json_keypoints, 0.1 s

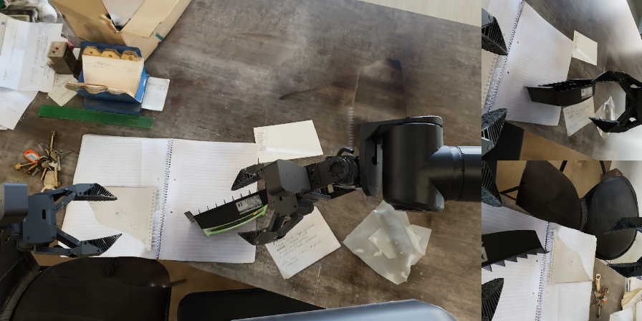R 298 48 132, -6 76 -65, 100 9 1, 85. L 298 265 154, 15 -75 -64, -98 -19 -1, 69. Camera 158 41 800, 35 -2 -94, -6 -100 0
{"right": {"points": [305.3, -42.7, 209.7, 245.4, 43.5, 131.3, 350.0, 53.1, 132.4]}, "left": {"points": [280.3, 355.6, 231.3, 254.8, 256.8, 154.1, 341.9, 273.8, 154.6]}}

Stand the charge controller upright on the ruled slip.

{"right": {"points": [327.6, -38.8, 205.8, 255.7, 36.2, 125.9, 357.9, 61.2, 126.7]}, "left": {"points": [283.5, 384.0, 232.6, 255.7, 284.5, 155.7, 347.8, 303.2, 155.5]}}
